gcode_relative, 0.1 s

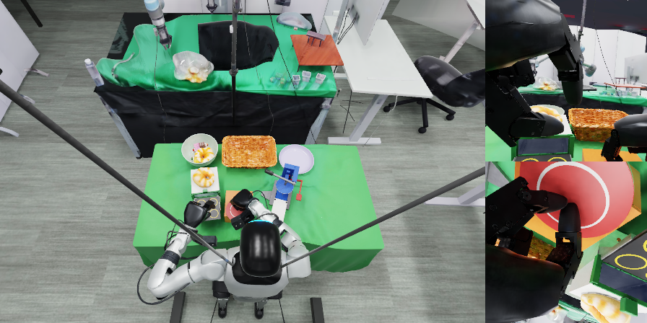R 293 65 100, 1 2 -100, 52 86 2, 0, tips -2 85 120, 5 92 121, -40 49 63. L 225 181 242, 50 -41 -76, -59 49 -65, 24, tips -13 -71 122, -12 -104 121, -51 -47 58. Camera -164 47 1265, 53 1 -85, 3 -100 1

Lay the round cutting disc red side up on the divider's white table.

T1 G91 G1 X-1.6 Y-0.1 Z0.0
T2 G91 G1 X0.0 Y0.0 Z0.0 A0.0 B0.0 C0.0 S30.4
